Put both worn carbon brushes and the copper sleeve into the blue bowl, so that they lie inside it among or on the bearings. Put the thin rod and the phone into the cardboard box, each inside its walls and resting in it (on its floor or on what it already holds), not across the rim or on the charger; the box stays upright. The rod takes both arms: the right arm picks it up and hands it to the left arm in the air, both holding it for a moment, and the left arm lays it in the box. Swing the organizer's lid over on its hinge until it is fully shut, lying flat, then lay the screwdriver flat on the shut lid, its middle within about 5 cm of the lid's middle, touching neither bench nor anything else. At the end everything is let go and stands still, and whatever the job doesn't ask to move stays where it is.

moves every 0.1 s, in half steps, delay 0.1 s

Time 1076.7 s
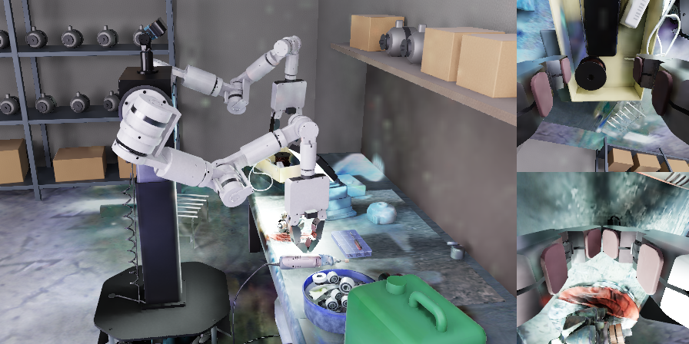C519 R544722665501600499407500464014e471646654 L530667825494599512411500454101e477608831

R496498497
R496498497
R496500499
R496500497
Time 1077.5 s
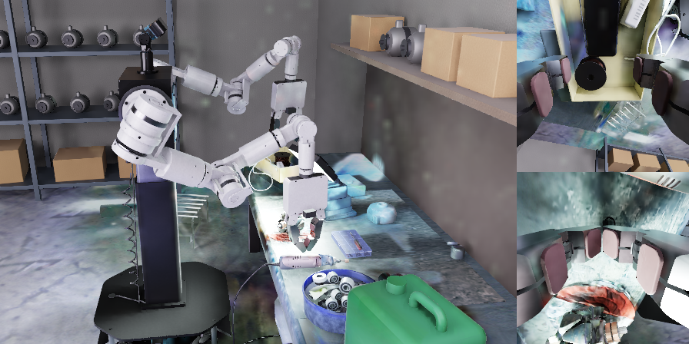C519 R543721664501600499407500464014e471646654 L530667825494599512411500454101e477608831

hold
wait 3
R500502498500500500509
R499504496500500500509
R499504496
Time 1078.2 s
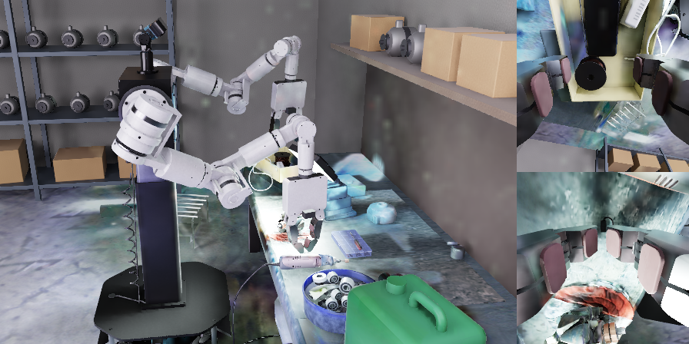C519 R542722664501600499407500464023e470647654 L530667825494599512411500454101e477608831

hold
R498502500
R500504498
R500506498
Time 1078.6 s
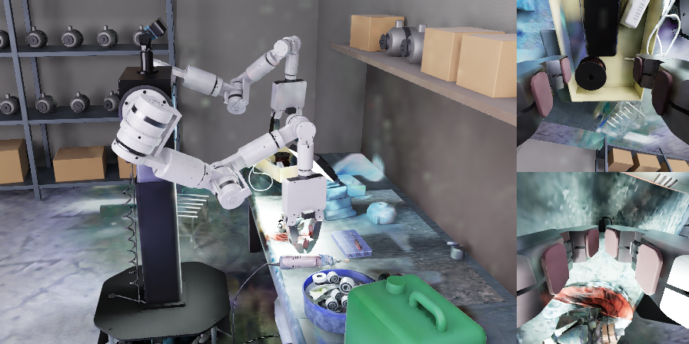C519 R542722664500600499407500464022e470647654 L530667825494599512411500454101e477608831

R498506498
R498504500
hold
R500504500
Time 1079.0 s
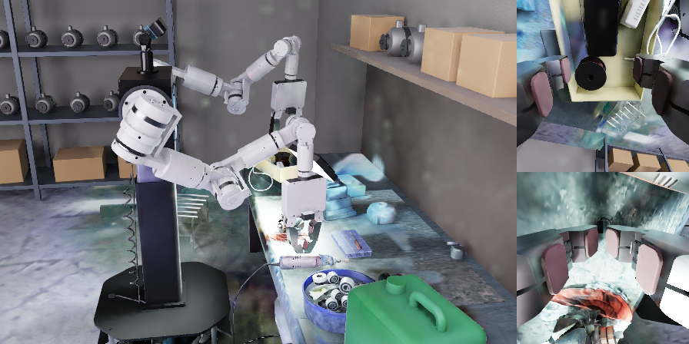C519 R542723663500600499407500464021e469648654 L530667825494599512411500454101e477608831

R500504500
R500504500
R500504500
R500504500
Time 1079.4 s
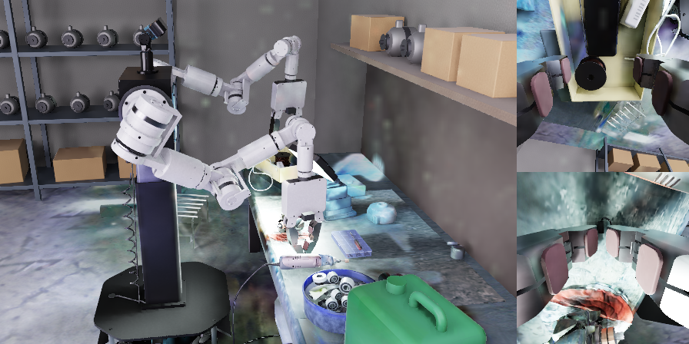C519 R542724663500600499407500464022e469648654 L530667825494599512411500454101e477608831

R500506500
hold
hold
hold
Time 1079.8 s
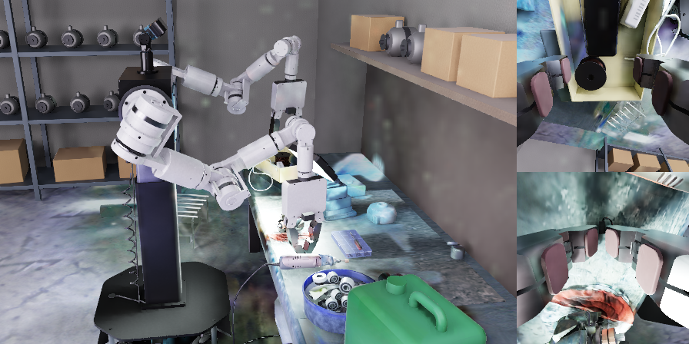C519 R542724663501600500407501463023e469648654 L530667825494599512411500454101e477608831

hold
R500500498500500500495
R500502498500500500495
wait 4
R500492502
R500482500
R500478500
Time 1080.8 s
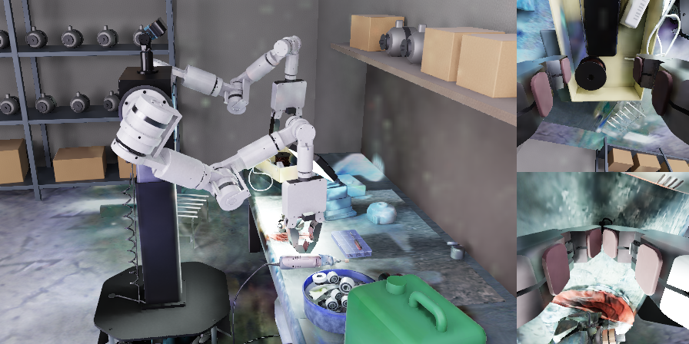C519 R542723663501600499407500463017e470648654 L530667825494599512411500454101e477608831

R500478500
R500488500
hold
hold
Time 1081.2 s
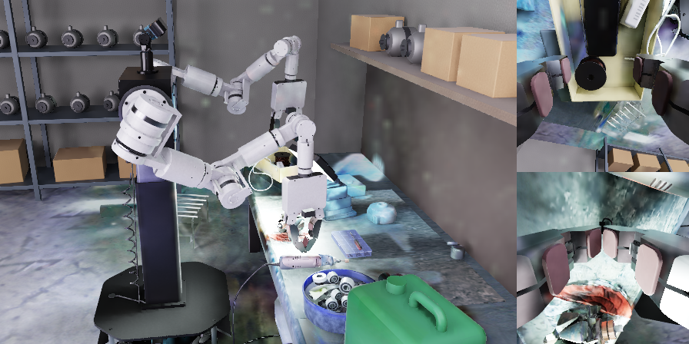C519 R542720663501600499407500463017e471646654 L530667825494599512411500454101e477608831

hold
R500464488
R500430476
R506416473
R504416470
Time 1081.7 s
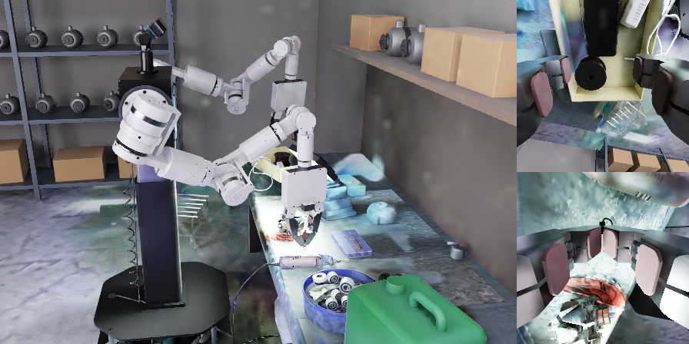C519 R541709660500600499407500463017e474644654 L530667825494599512411500454101e477608831

R505450482
R505486497
hold
hold
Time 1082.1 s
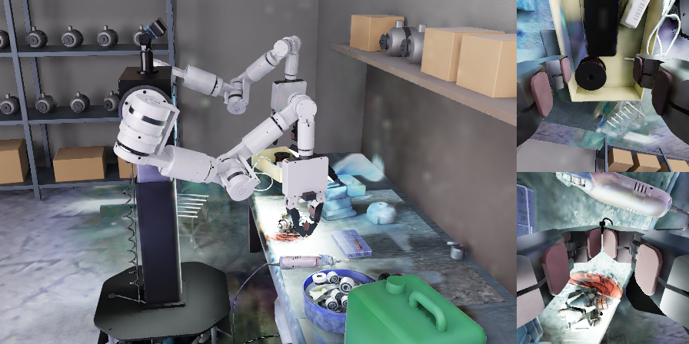C519 R542702657501600500407501463017e478640652 L530667825494599512411500454101e477608831

hold
R515500478500512498500e512500488
R553496417499540494500e536502459
R592490344497570490500e562500424
R605480295498588486500e571496399
R598470276500592484500e569492389
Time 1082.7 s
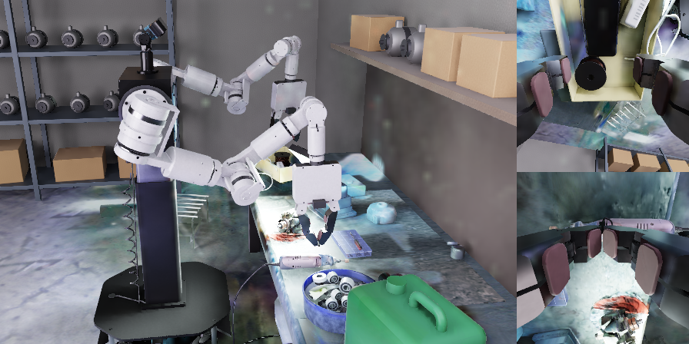C519 R558701629507600497401507509017e486640641 L530667825494599512411500454101e477608831

R574466301500580484500e555490401
R542474367500550488500e532492434
R514490445501518496500e512496473
R504498488
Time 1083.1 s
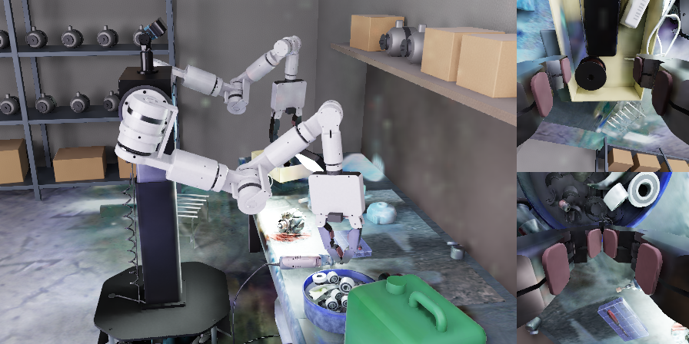C519 R568696600513599493413515546017e495639626 L530667825494599512411500454101e477608831

hold
hold
hold
R505504495502508498500e500502498
R513514482507526497500e501502490
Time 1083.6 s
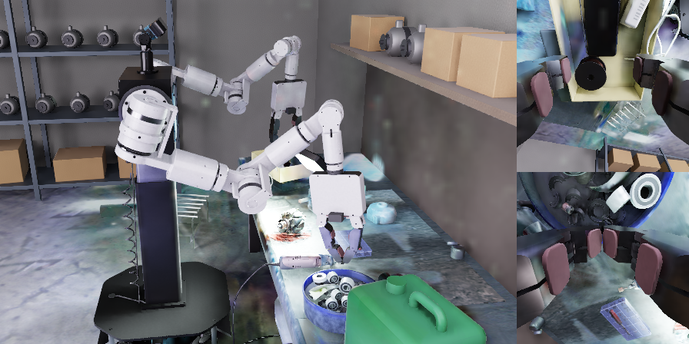C519 R569695600514599494414515549017e495639625 L530667825494599512411500454101e477608831

R525524465511544496500e505502481
R531532454515556494500e506502473
R529532452515558494500e506504473
R523528457513550496500e503504476
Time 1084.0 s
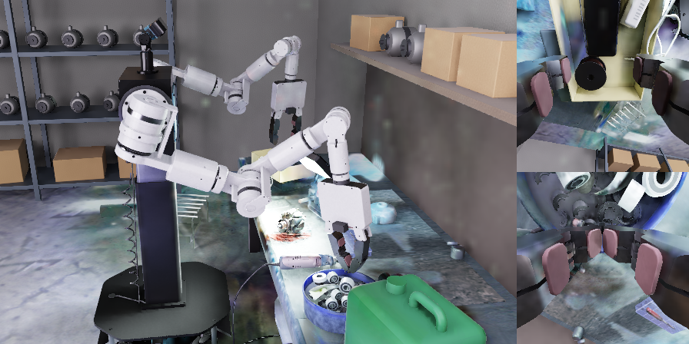C519 R575701591517599498440512579017e496639621 L530667825494599512411500454101e477608831

R514518472508532497500e502502484
R506508489504512499500e501502494
hold
hold
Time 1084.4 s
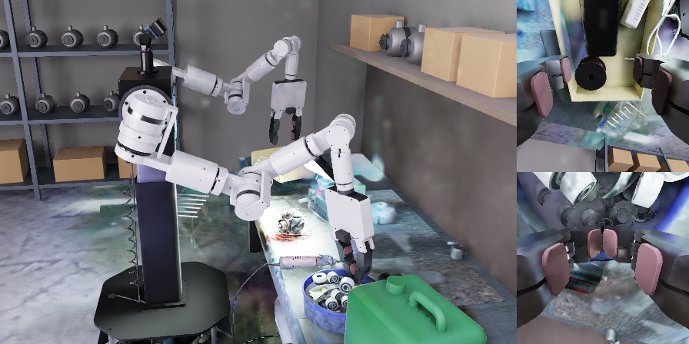C519 R577703588518598499452509587017e497639619 L530667825494599512411500454101e477608831

hold
hold
R500500500500500500508
R500500500500500500508
R500500500
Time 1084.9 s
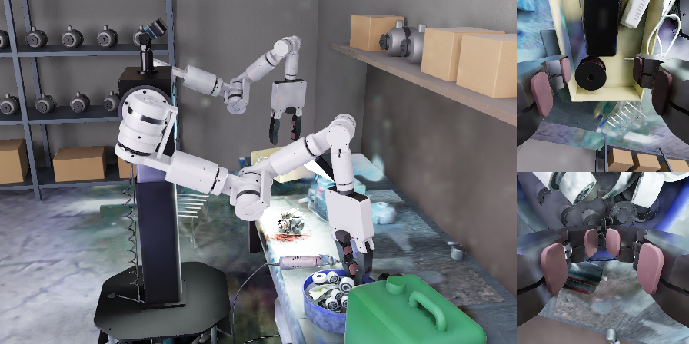C519 R577703588518598499452509587024e497638619 L530667825494599512411500454101e477608831

R500498500e500484526
R499470504502508502500e514460530
R500442516503514505500
R502456514500512502500
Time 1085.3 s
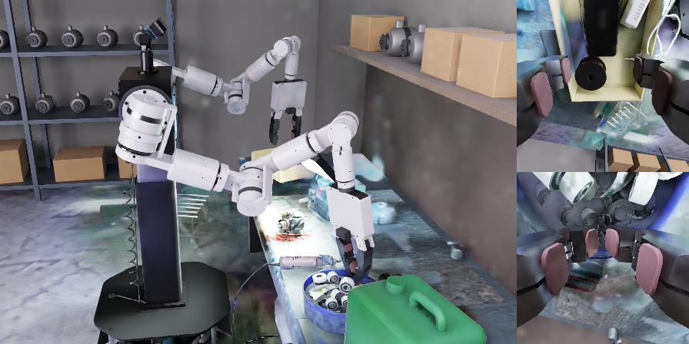C519 R577698589516599500457507590022e498634622 L530667825494599512411500454101e477608831

R501482522500506500500
R496492526502504502500
R498490524502506502500
R498490524500506502500
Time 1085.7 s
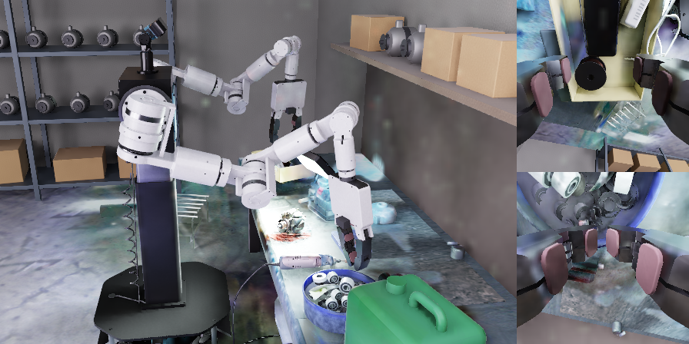C519 R577695594515599500461506592022e500630624 L530667825494599512411500454101e477608831

R497494518
R497496518500504502500
R497496522
R498496526500504502500
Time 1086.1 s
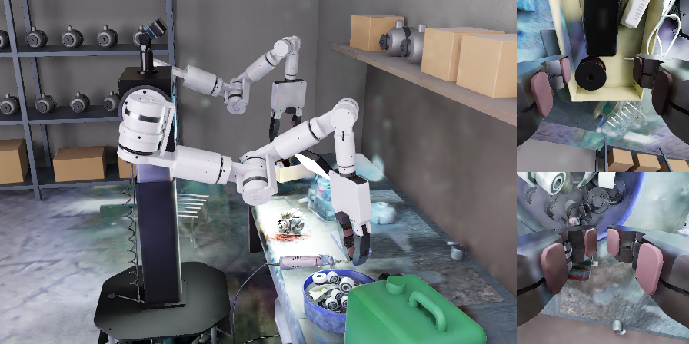C519 R576694599514599500464505593023e499629627 L530667825494599512411500454101e477608831

R498498528500506502500
R498498526500504500500
R497498522500504500500
R497498518
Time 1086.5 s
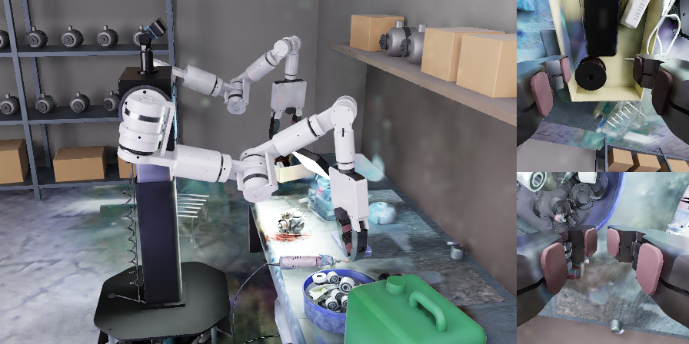C519 R575694605513599500468504595024e499628630 L530667825494599512411500454101e477608831

R499498510
R499498510500502502500
R498498512e502498500
R498498514500502500500e500500502
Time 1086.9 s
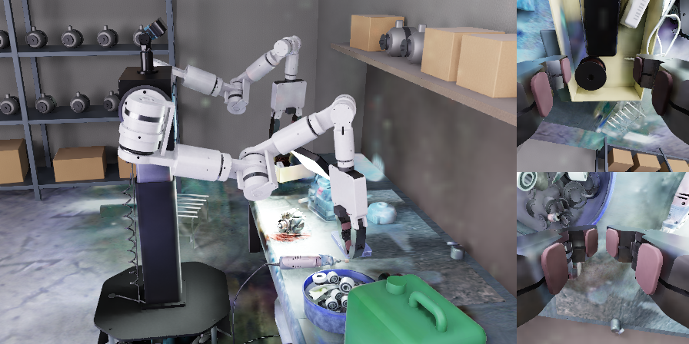C519 R575693608513599500470504595024e498627632 L530667825494599512411500454101e477608831

R501498510
R499500510500502502500
R499498510
R499498508500502500500
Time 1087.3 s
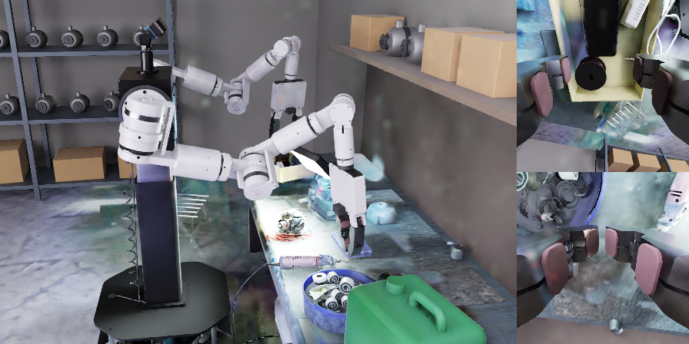C519 R575693610512599500471503596022e498628632 L530667825494599512411500454101e477608831

R499498508
R499498506
R499500504500502502500
R499500504
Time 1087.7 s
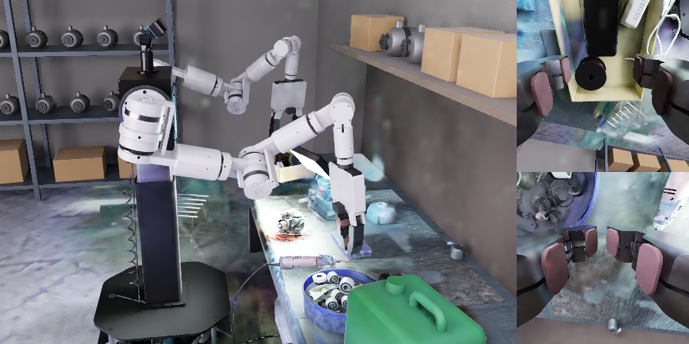C519 R575693612512599501473503596022e498627633 L530667825494599512411500454101e477608831

R499498504
R499498504
R500498502
R500498502
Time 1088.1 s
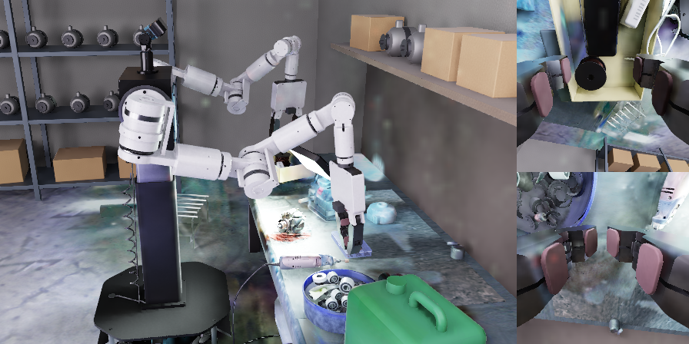C519 R575693613511599500473503596023e498627633 L530667825494599512411500454101e477608831

R500500502498502500500
R500498502
R499498504
R502498502
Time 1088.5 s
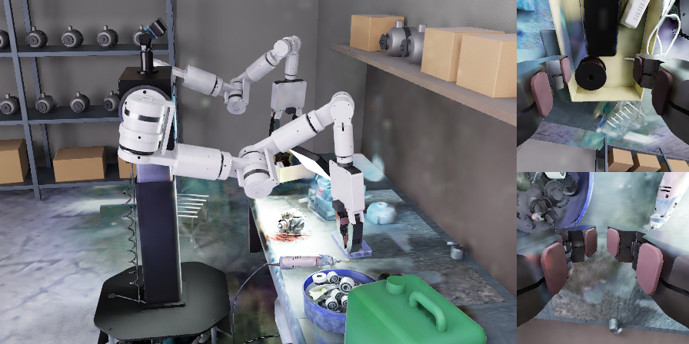C519 R575693614511599500474503597024e498627634 L530667825494599512411500454101e477608831

R502498502
R500500502500502500500
R500500502
R500498502
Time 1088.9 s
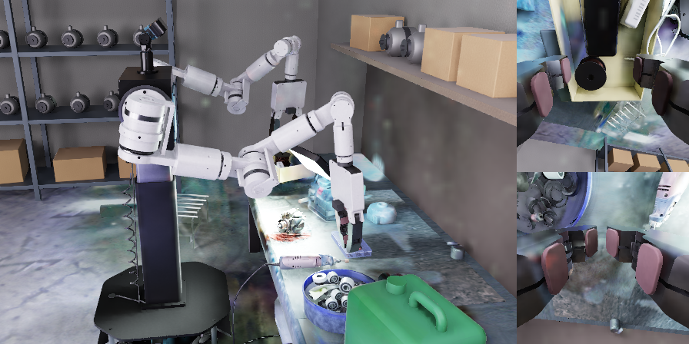C519 R575693615511599500475503597024e498627634 L530667825494599512411500454101e477608831

hold
hold
hold
hold
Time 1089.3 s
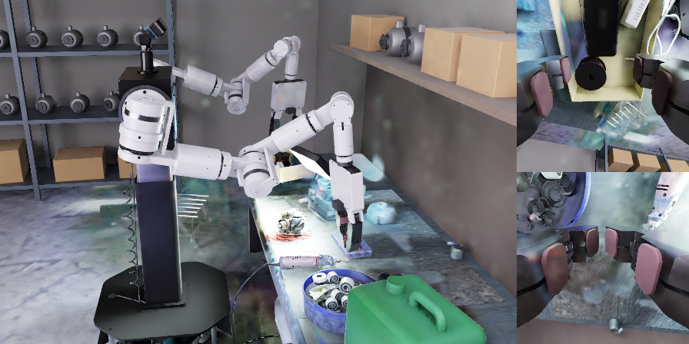C519 R575693616511599500475503597023e497627634 L530667825494599512411500454101e477608831

hold
hold
hold
hold
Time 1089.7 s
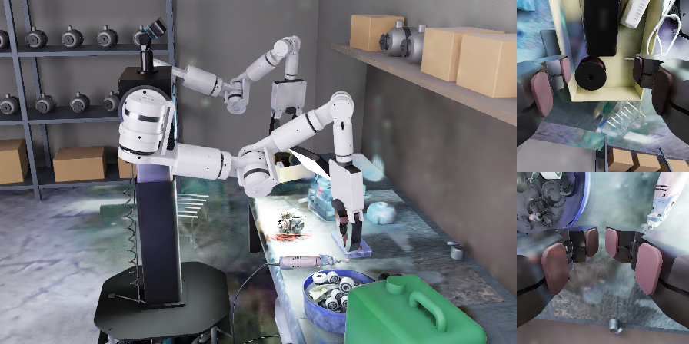C519 R574693615511599500475503597022e497627634 L530667825494599512411500454101e477608831

hold
hold
hold
hold
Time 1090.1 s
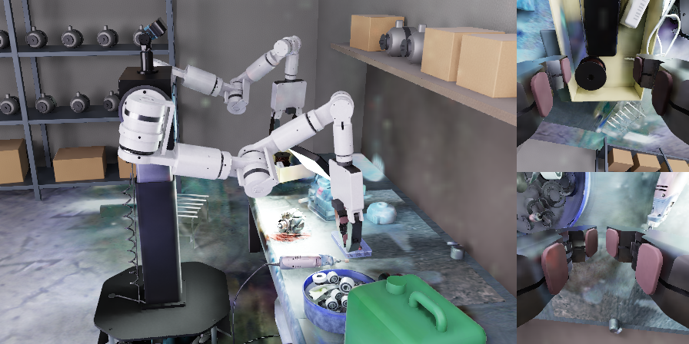C519 R574693615511599500475503597022e497627635 L530667825494599512411500454101e477608831

hold
hold
hold
hold
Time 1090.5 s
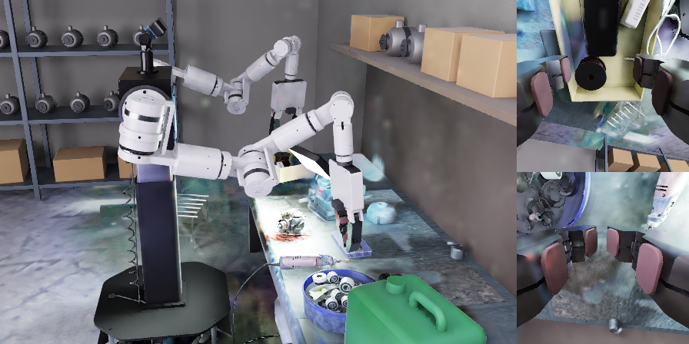C519 R574693615511599500475503597023e497627635 L530667825494599512411500454101e477608831

hold
hold
hold
hold
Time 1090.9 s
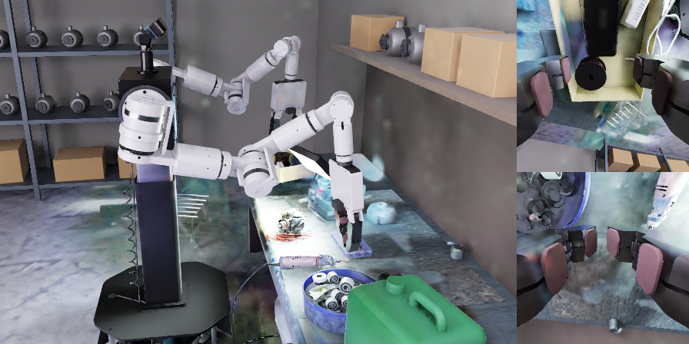C519 R574693615511599500475503597024e497627635 L530667825494599512411500454101e477608831

hold
hold
hold
hold
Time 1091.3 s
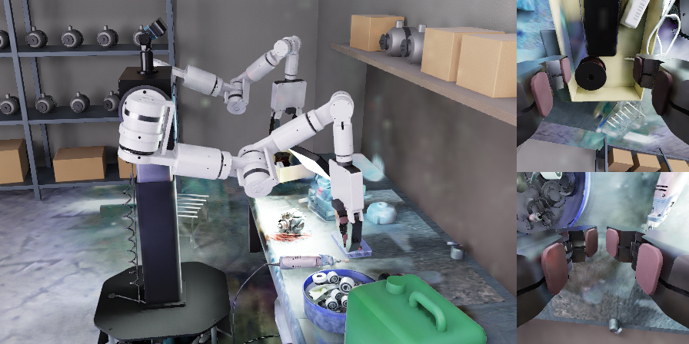C519 R574693615511599500475503597024e497627635 L530667825494599512411500454101e477608831

hold
hold
hold
hold
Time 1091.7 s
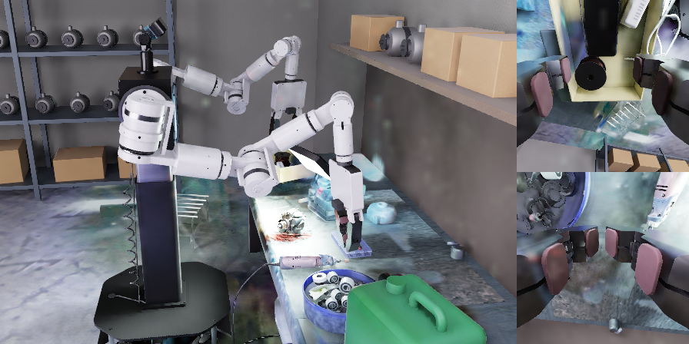C519 R574693615511599500475503597024e497627635 L530667825494599512411500454101e477608831

hold
hold
hold
hold
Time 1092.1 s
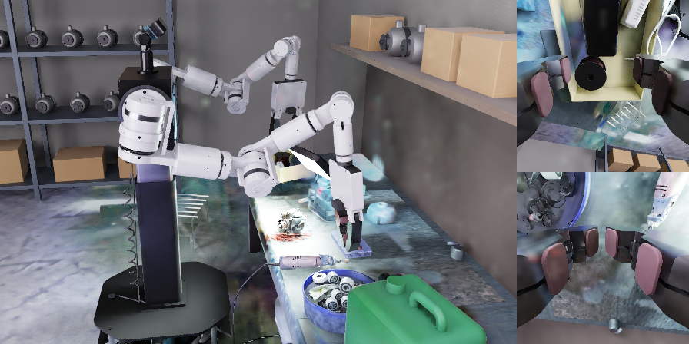C519 R574693615511599500475503597022e497627635 L530667825494599512411500454101e477608831

hold
hold
hold
hold
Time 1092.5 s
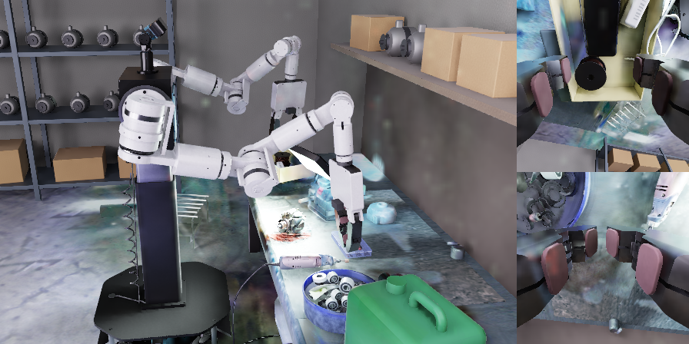C519 R574693615511599500475503597022e497627635 L530667825494599512411500454101e477608831

hold
hold
hold
hold
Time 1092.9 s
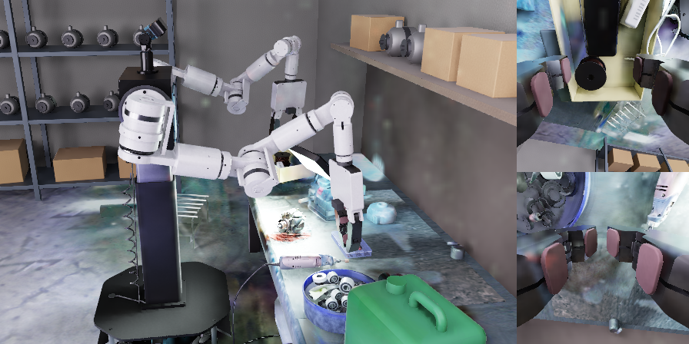C519 R574693615511599500475503597023e497627635 L530667825494599512411500454101e477608831

hold
hold
hold
hold
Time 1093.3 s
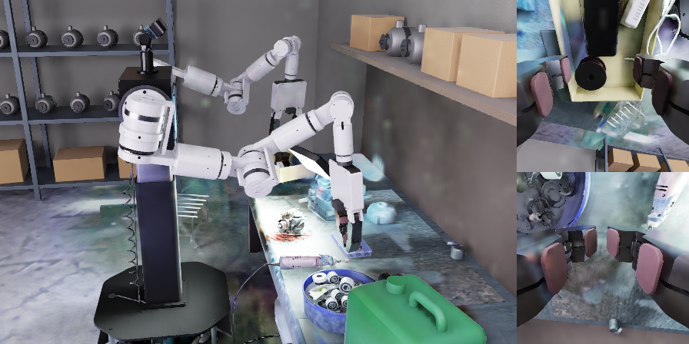C519 R574693615511599500475503597024e497627635 L530667825494599512411500454101e477608831

hold
hold
hold
hold
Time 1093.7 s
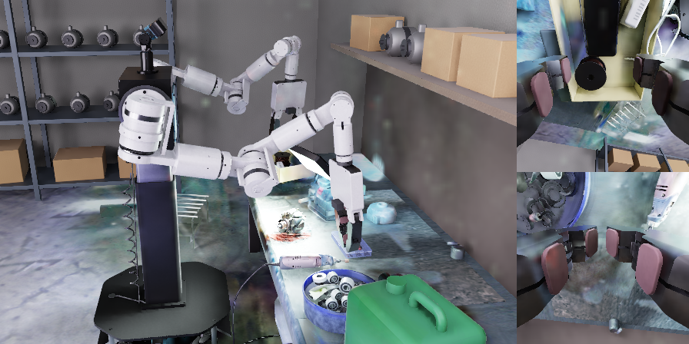C519 R574693615511599500475503597024e497627635 L530667825494599512411500454101e477608831

hold
hold
hold
hold
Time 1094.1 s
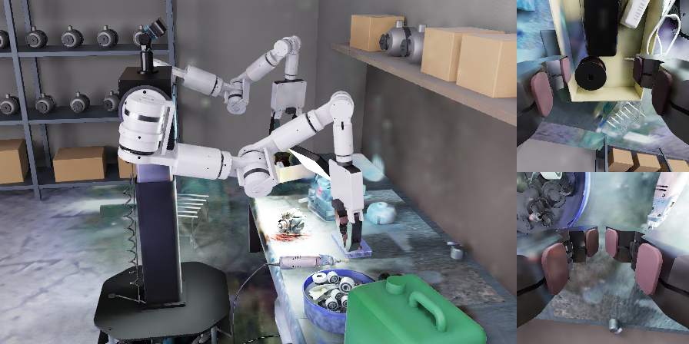C519 R574693615511599500475503597024e497627635 L530667825494599512411500454101e477608831

hold
hold
hold
hold
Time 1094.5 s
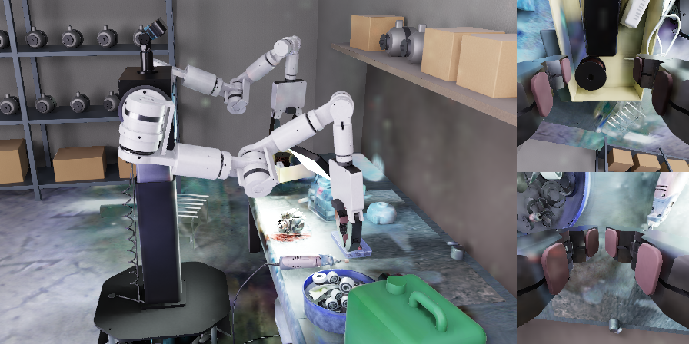C519 R574693615511599500475503597023e497627635 L530667825494599512411500454101e477608831

hold
hold
hold
hold
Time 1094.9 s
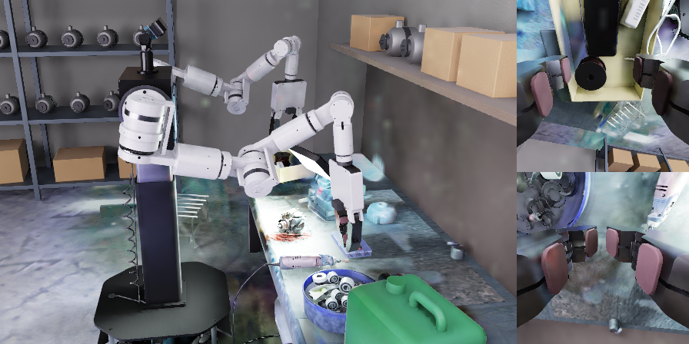C519 R574693615511599500475503597022e497627635 L530667825494599512411500454101e477608831

hold
hold
hold
hold
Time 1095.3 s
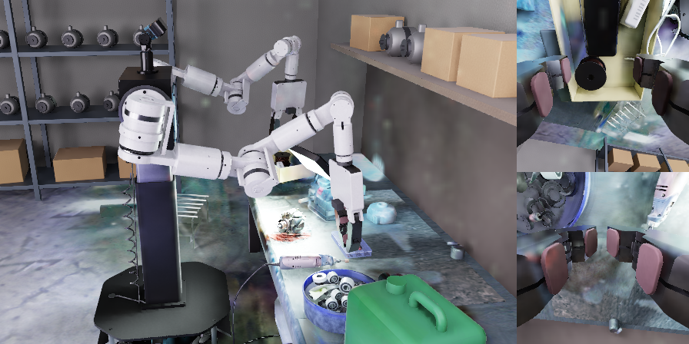C519 R574693615511599500475503597023e497627635 L530667825494599512411500454101e477608831

hold
hold
hold
hold
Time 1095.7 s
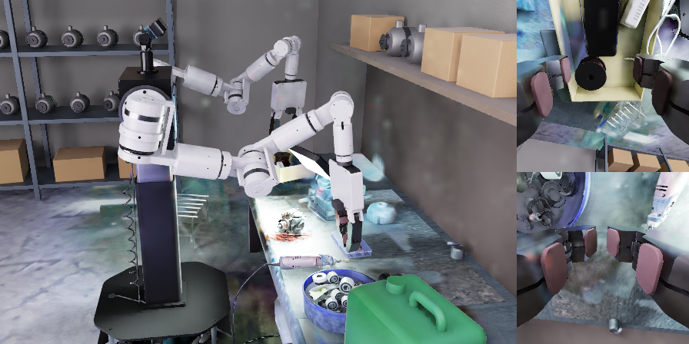C519 R574693615511599500475503597024e497627635 L530667825494599512411500454101e477608831

hold
hold
hold
hold
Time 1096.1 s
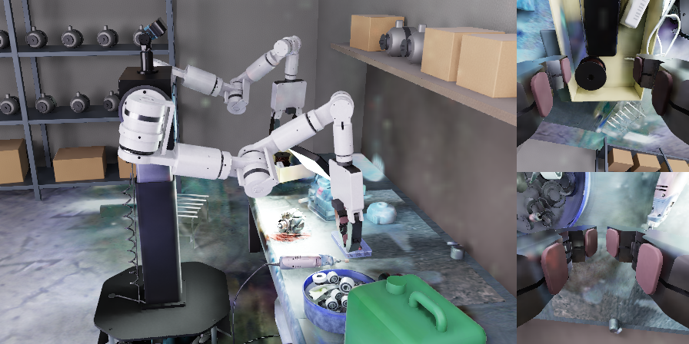C519 R574693615511599500475503597024e497627635 L530667825494599512411500454101e477608831

hold
hold
hold
hold
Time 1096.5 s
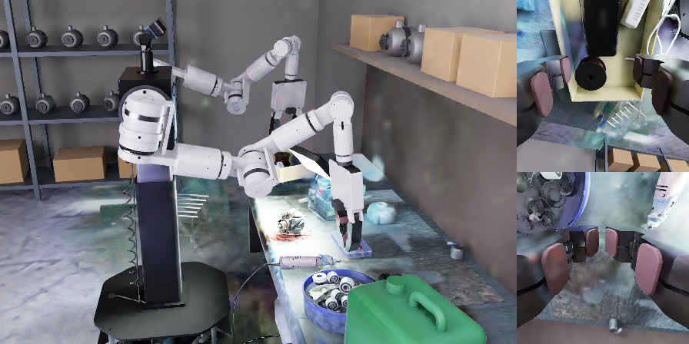C519 R574693615511599500475503597024e497627635 L530667825494599512411500454101e477608831

hold
hold
hold
hold
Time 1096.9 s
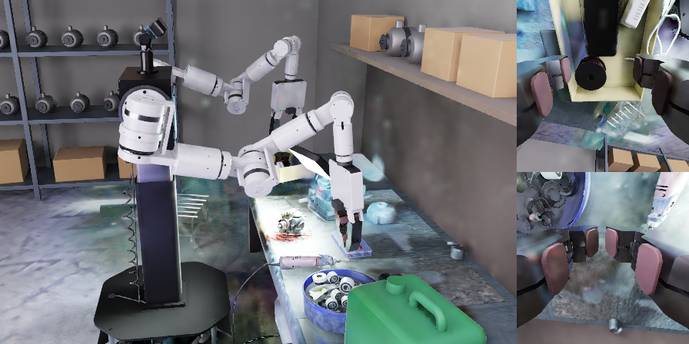C519 R574693615511599500475503597022e498627633 L530667825494599512411500454101e477608831

R500470500500500500540
R498442500501500494540
R500462474495500493540
R501490494500500498539
